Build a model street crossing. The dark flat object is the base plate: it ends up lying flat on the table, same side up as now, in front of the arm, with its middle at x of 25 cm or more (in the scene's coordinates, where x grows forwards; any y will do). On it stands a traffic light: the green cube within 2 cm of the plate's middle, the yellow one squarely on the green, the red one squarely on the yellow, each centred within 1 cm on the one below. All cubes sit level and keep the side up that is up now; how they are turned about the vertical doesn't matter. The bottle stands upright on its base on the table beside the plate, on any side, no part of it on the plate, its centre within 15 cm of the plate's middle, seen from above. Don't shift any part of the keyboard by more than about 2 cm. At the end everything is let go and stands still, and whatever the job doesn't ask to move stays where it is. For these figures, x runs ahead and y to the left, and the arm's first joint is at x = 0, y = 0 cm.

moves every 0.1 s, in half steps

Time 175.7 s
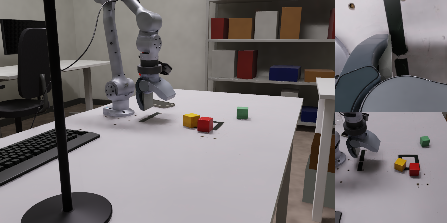C514 R484569543499600509585506448102

R501500502
R507500506501492502500
R513498514501484502500
R519496522503478505500
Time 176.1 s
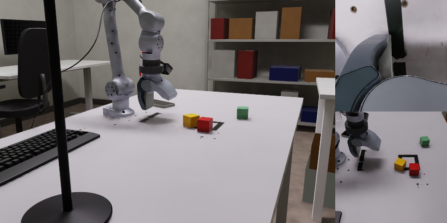C514 R485569545497599510589508454102

R523496531502470507500
R526498540502464509500
R526498549501460511500
R526498557501456511500
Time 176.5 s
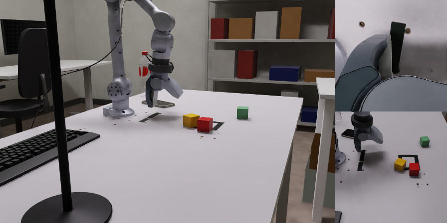C514 R490568554488599510596514477102

R523500567501452513500
R517500573499450512500
R509502579497448512500
R502502584497446512500
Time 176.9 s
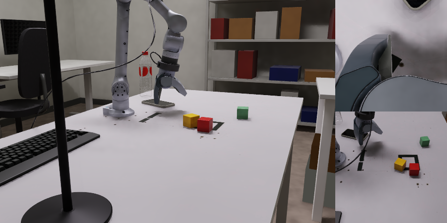C514 R493568566478597504597522506102

R493504585494446513500
R485506583493448510500
R476506580493450509500
R469506576492452508500
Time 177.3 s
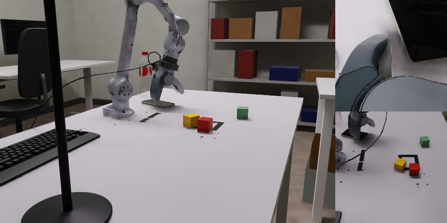C514 R489569585471595489585531542102

R466506570492456508500
R465508561492460506500
R465508551493466504500
R468506539495472503500
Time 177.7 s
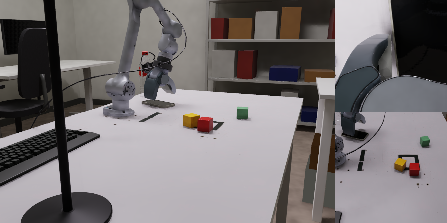C514 R483571596471593477571537560102

R476504529498480501500
R485502517498488501500
R493500509
hold
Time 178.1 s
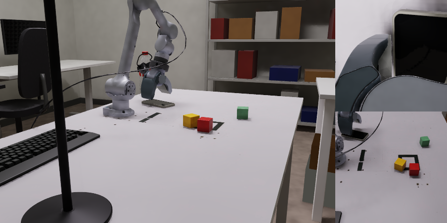C514 R480571599472592473566539565102

hold
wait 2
R502502494501500498492
R503504488500500500492
R504504485500500500494
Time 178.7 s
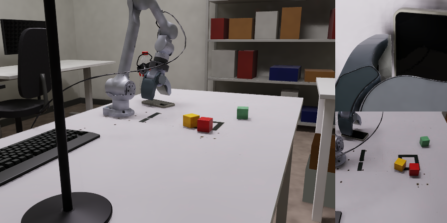C514 R480571598472592473566538565095

R506504487
R503504488
R503504488
R503506490
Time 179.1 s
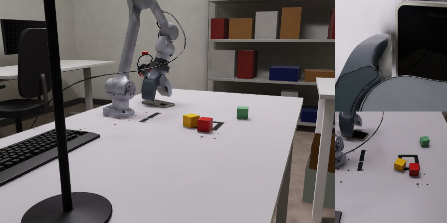C514 R481572596473592473566538565094

R502506494
R502506494
R502506494
R502506494
